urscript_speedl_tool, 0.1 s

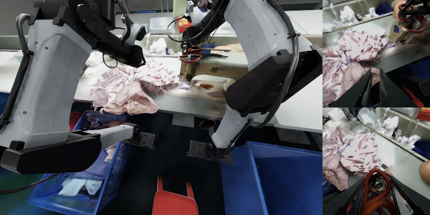R 109 258 492, -37 74 56, 85 3 52, 55. L -105 242 358, 33 76 56, 87 0 -50, 19. Camera 558, -7 88 47, 100 8 0

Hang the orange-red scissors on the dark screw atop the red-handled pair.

speedl(in_tool([-0.006, -0.003, 0.000, 0.01, -0.03, 0.01]), a=5) # right
rq_move(218) # right
speedl(in_tool([0.000, 0.000, 0.000, 0.00, 0.00, 0.00]), a=5) # left
rq_move(206) # left
